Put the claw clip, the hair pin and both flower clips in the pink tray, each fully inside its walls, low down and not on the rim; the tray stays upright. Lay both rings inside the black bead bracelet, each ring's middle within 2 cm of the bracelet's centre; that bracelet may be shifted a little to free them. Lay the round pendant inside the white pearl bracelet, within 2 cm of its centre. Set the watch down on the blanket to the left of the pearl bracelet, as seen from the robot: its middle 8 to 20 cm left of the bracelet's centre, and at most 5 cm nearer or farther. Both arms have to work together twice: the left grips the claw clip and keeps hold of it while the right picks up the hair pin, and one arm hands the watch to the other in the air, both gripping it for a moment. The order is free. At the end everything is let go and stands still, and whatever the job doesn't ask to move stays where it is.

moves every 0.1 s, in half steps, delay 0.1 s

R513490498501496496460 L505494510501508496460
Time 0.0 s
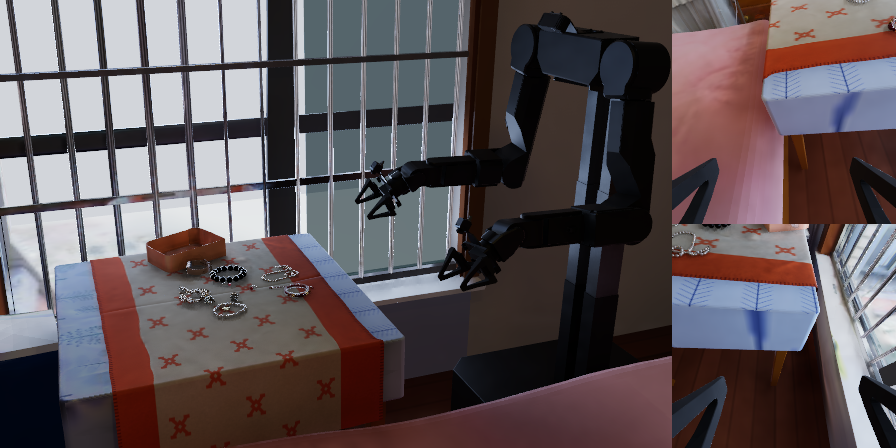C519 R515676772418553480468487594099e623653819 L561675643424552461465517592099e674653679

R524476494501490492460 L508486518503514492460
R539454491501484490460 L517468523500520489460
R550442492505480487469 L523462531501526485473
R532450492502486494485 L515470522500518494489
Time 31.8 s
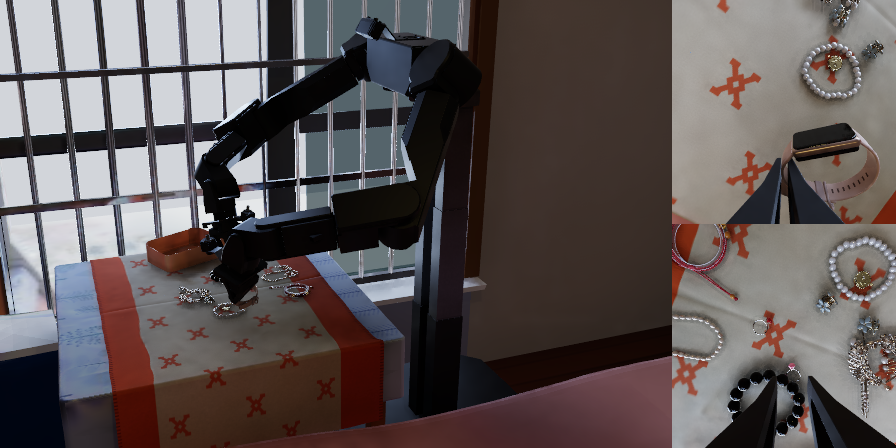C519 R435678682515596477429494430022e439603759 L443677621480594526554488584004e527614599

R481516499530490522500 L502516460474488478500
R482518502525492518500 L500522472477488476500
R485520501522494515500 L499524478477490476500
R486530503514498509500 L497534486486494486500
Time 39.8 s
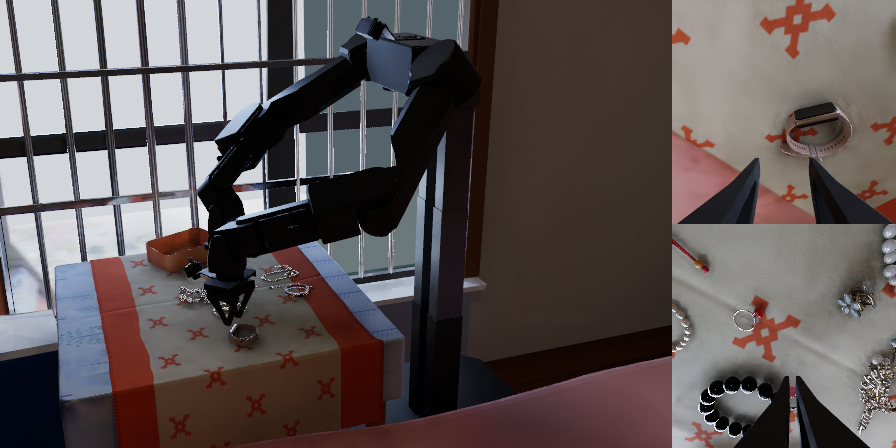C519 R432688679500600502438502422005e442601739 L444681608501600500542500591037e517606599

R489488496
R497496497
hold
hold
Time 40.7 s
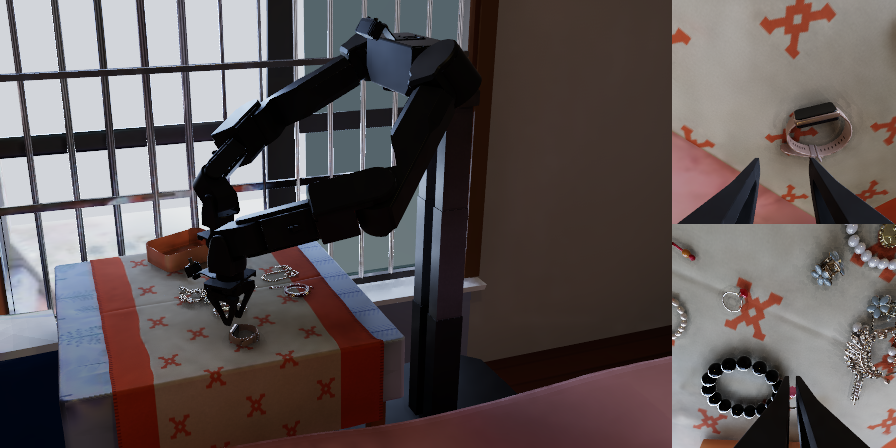C519 R428683681498600501428499430005e440601745 L444681608501600500542500591037e517606599

R513518539500530494500
R509514538500532496500
R504508536499532497500
R508510537500532496500
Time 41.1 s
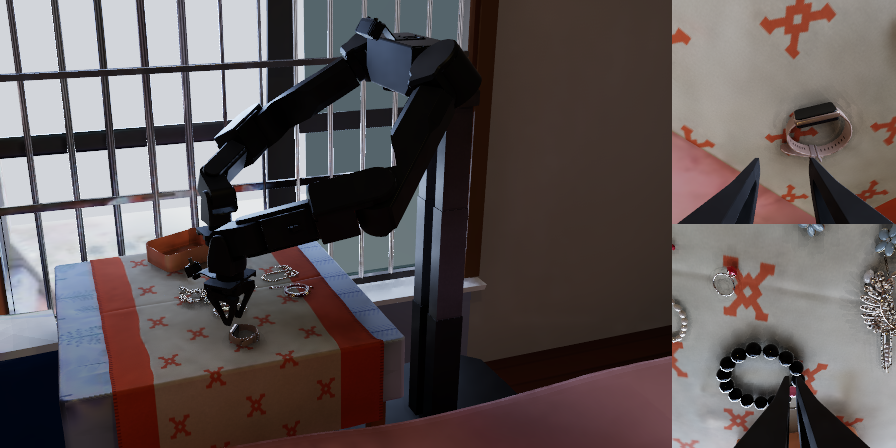C519 R426684689498600501412499453005e441606756 L444681608501600500542500591037e517606599

R508512537500532496500
R512518530499526497500
R512524524499520497500
R516534514500510496500
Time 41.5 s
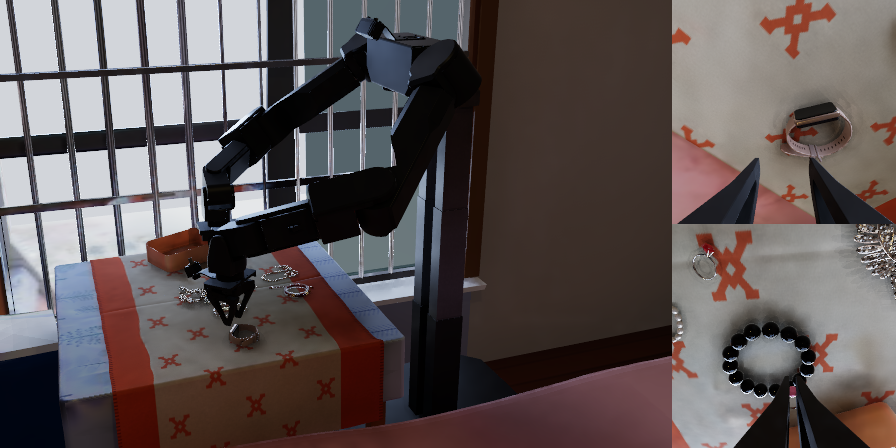C519 R425685694498600500404498472005e442609764 L444681608501600500542500591037e517606599

R514538507
R510540508
R509534510
R512526507
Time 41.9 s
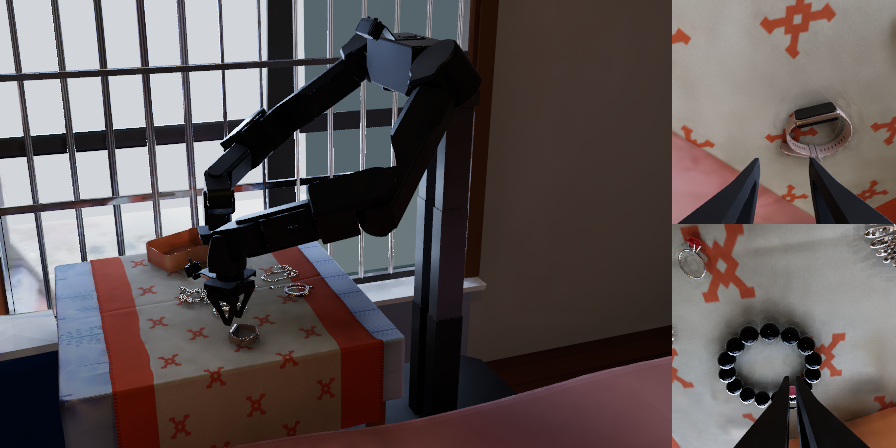C519 R425688695499600500403499474005e443611765 L444681608501600500542500591037e517606599

R515520501
R515520501
R515518501
R516518502
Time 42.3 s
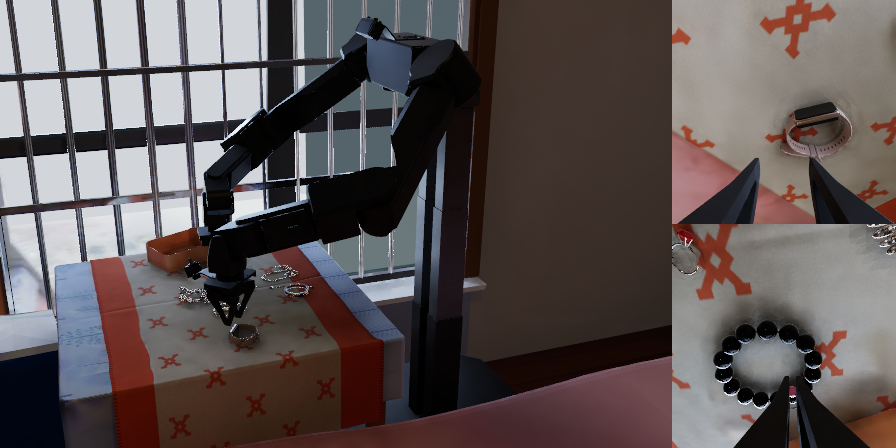C519 R425689696499600500403499474005e443611765 L444681608501600500542500591037e517606599

R515514501
R506516500
R502516501
R501516503
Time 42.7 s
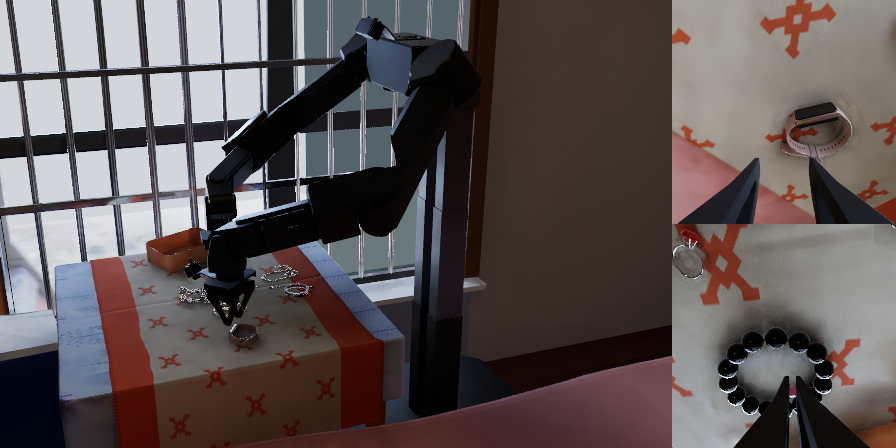C519 R426691695500600500403500474005e444612764 L444681608501600500542500591037e517606599

R503516503
R504518501
R504516501
R504510501503500499514
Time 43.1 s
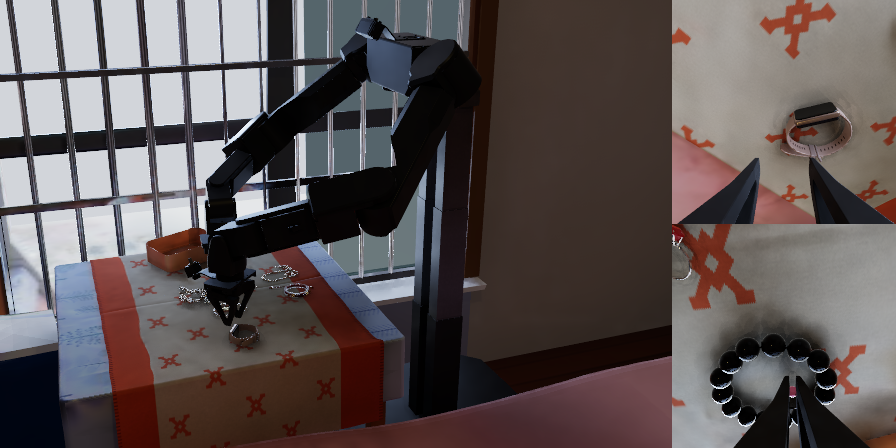C519 R426694695500600500403500474005e444613763 L444681608501600500542500591037e517606599

R501504503503500499508
hold
hold
hold
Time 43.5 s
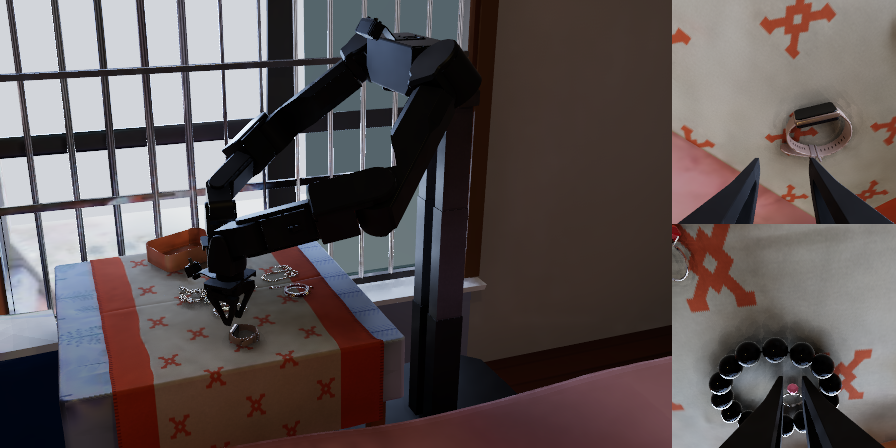C519 R426695696500600501403500474013e444613762 L444681608501600500542500591037e517606599

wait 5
R496486500
R489472502
R488446498
R493424491
R502432473493512506508
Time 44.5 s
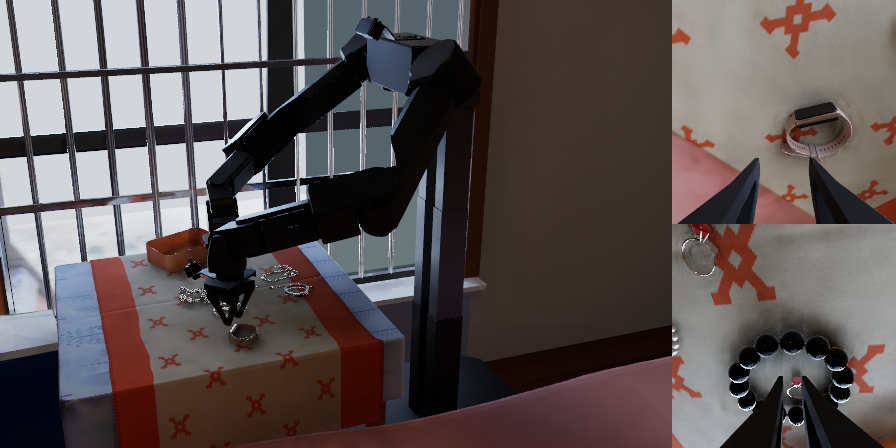C519 R429689696503600504404504473013e444613763 L444681608501600500542500591037e517606599

R518454458493526506508
R548478445494528500506
R565494439494528498500e514522473
R556498453494514498500e505506476
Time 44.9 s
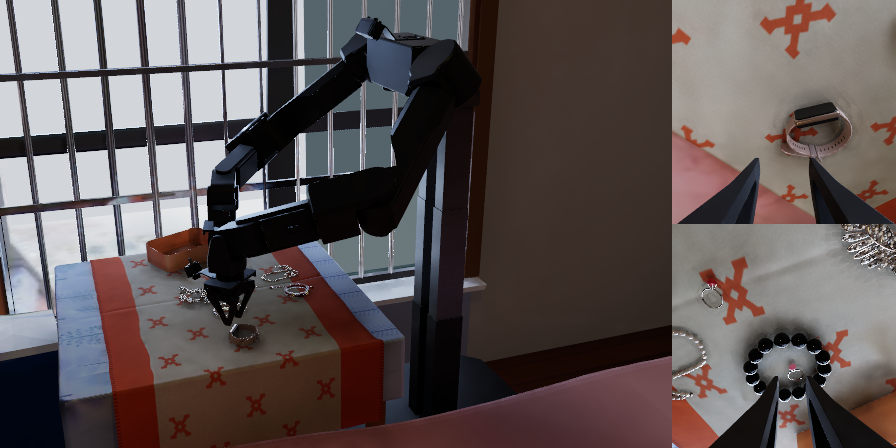C519 R433684688501600502400501499020e445614763 L444681608501600500542500591037e517606599

R542492460497510501500
R535492462497522501500
R539492459496518500500
R544500461494512498500e502500471
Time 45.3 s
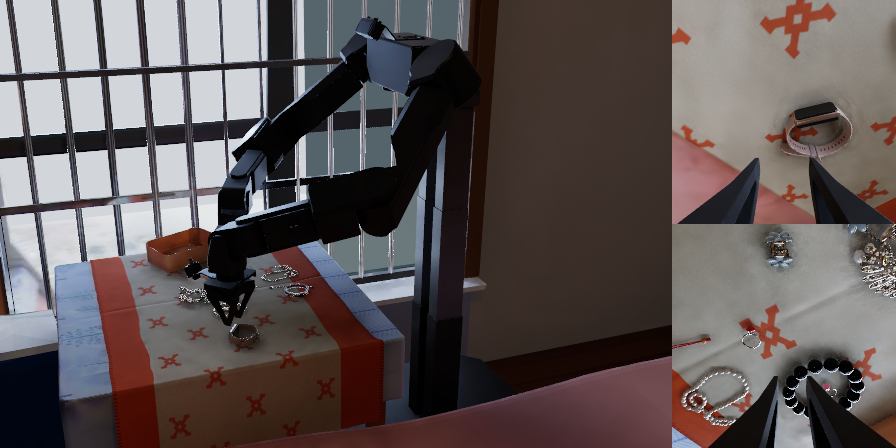C519 R439683682499600503400499510020e446616758 L444681608501600500542500591037e517606599

R529502473496512499500e495490475
R514502484502508505500
R503490480499504504500
R501496485
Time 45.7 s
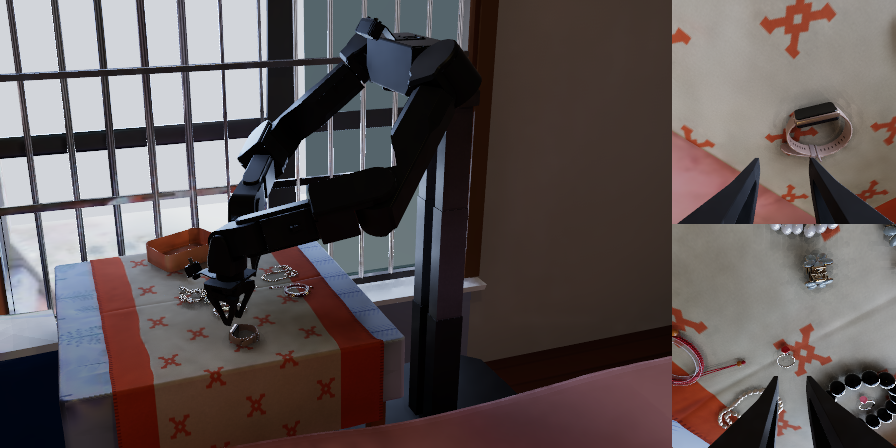C519 R446686678501600502402501519020e448617754 L444681608501600500542500591037e517606599

R496504494e486478491
R494510498e485474488
R482506502502500507500
R484504498
